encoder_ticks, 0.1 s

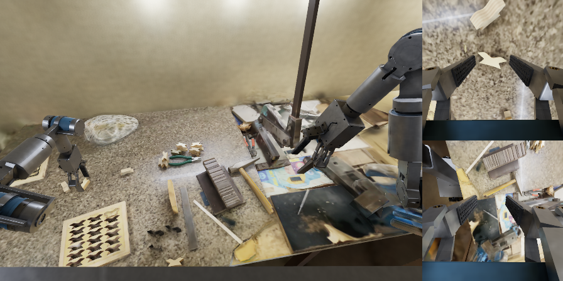R joints 162 -69 -106 -89 58 138 -53, 436 -270 327, 14 19 -97, 99 0 14, 59. L joints -133 -76 109 -43 -15 84 -100, 564 581 19, -1 14 -99, 99 12 1, 70. Torso joints 304. Base. Camera 50 -4 806, 71 0 -71, 0 -100 0
3890,1258,839,1038,2703,3622,1444,59,533,1182,3288,1559,1879,3006,911,70,304,0,0,2048

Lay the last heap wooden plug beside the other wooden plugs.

3890,1258,839,1038,2703,3622,1444,60,534,1184,3287,1550,1879,3015,911,72,304,0,0,2048
